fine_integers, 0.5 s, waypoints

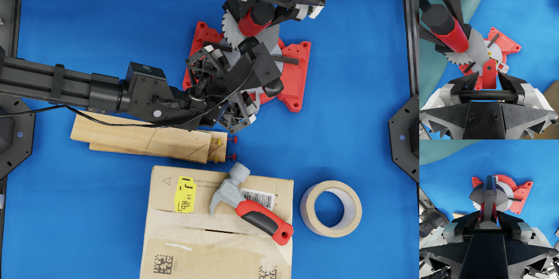R 187 -77 188, -6 26 -96, -14 -96 -25, 44. L 91 -41 121, 53 -36 -76, -78 -55 -29, 51. Camera -178 7 784, 23 0 -97, 2 -100 1
18667,-7663,18828,-28747,1855,1133,4389,9072,-4067,12055,25078,-14690,10633,5122

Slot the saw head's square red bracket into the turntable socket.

18760,-7569,18880,-28696,1814,1124,1980,8210,-3366,13610,25135,-14637,10620,5402
